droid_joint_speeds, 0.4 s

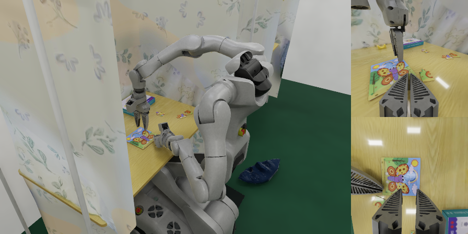R joints 16 4 -132 -59 64 -43 49, 551 4 44, 0 0 -100, 100 -1 0, 48. L joints 112 28 22 -134 -14 36 5, 439 9 20, 75 -44 -49, -51 -86 -1, 4. Camera -419 1022 1061, 48 -67 -56, -81 -58 0

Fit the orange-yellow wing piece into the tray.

[0.00, 0.00, 0.00, 0.00, 0.00, -0.01, 0.00, 0.59, 0.00, 0.00, 0.00, 0.00, 0.00, 0.00, 0.00, 0.96]
